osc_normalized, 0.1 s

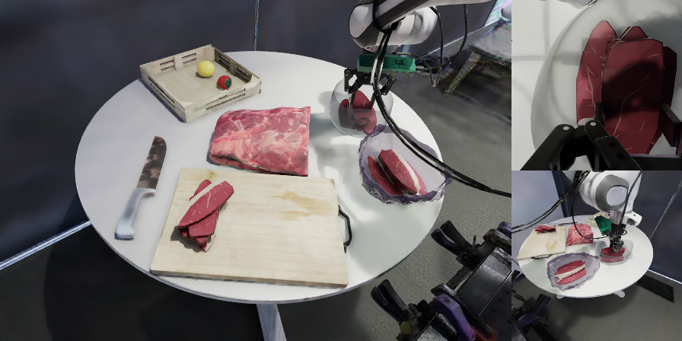R 674 -277 58, 0 0 -100, 71 70 0, 56. Camera 227 501 606, 54 -46 -71, -62 -78 3

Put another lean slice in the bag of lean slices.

[0.000, 0.000, 0.000, 0.000, 0.000, 0.000, 0.39]
